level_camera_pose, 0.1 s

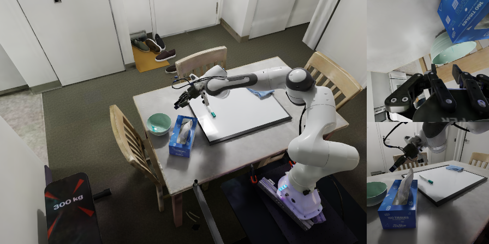R -37 1075 974, -74 63 -23, 2 -31 -95, 37. Camera 1210, 0 78 62, 100 0 0
R491769494426563477502469405037

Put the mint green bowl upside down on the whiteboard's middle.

R480772494425558469519474405037
